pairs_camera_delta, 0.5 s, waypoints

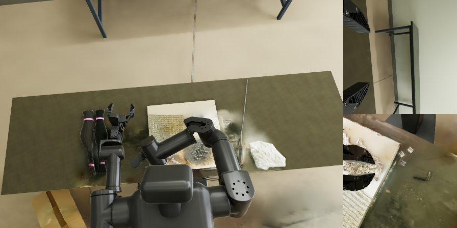R -95 251 1342, 1 30 95, -52 -81 27, 20. L -296 -68 1370, 3 -82 57, 100 3 -1, 105. Camera 1411, -2 -32 -95

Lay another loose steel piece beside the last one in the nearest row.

R: position x=-2 y=+16 z=+11 rotation rx=-1.0 ry=-0.5 rz=-1.4 grip=+1
